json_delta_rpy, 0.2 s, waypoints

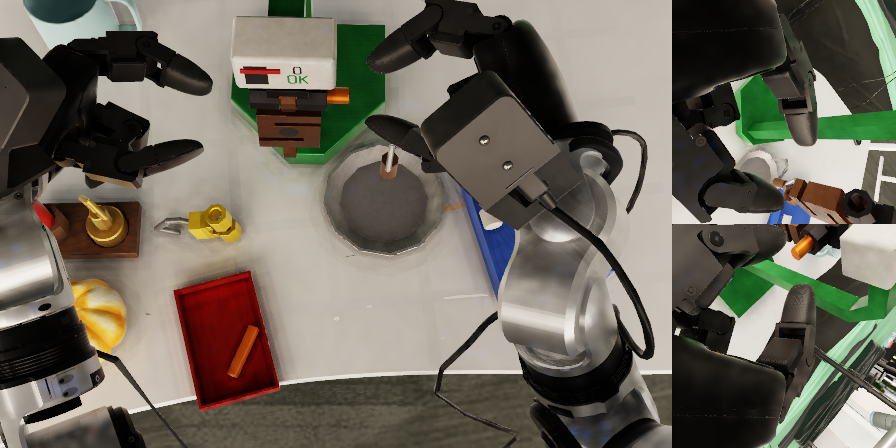R 324 -24 292, 33 82 -47, 93 -21 30, 27, tips 3 65 131, 1 101 126, -44 44 62. L 354 105 248, -21 -93 -31, -98 21 2, 38, tips 15 -58 131, 14 -101 134, -33 -36 59. Camera 65 55 777, 34 -6 -94, -18 -98 0

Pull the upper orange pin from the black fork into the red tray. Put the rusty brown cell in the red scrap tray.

{"right": {"position": {"x": -0.3, "y": 0.5, "z": 0.1}, "rotation": {"roll": 0.3, "pitch": 0.4, "yaw": 0.4}, "grip": 0.33, "thumb": {"thumb_x": 0.0, "thumb_y": 0.1, "thumb_z": 0.0}, "index": {"index_x": 0.2, "index_y": -0.9, "index_z": -0.2}}, "left": {"position": {"x": -3.2, "y": -17.7, "z": 4.0}, "rotation": {"roll": -1.7, "pitch": -0.4, "yaw": -0.2}, "grip": 0.44, "thumb": {"thumb_x": 0.3, "thumb_y": -1.7, "thumb_z": -0.3}, "index": {"index_x": 0.3, "index_y": 1.6, "index_z": -0.3}}}
